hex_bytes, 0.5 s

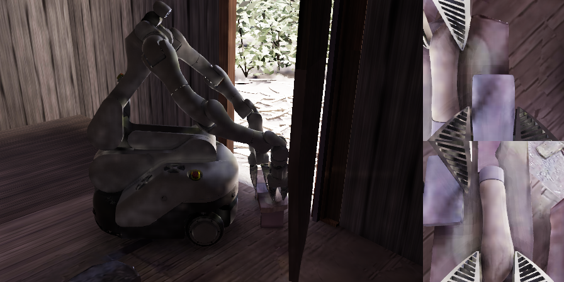R 311 880 1646, 11 90 42, 99 -10 -3, 36. L 243 871 1745, 12 98 -14, -99 12 -2, 51. Base. Camera 914, 0 34 94, 100 0 0

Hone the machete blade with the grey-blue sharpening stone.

800800800800800800C708288038687FD8077FA9C4800800800
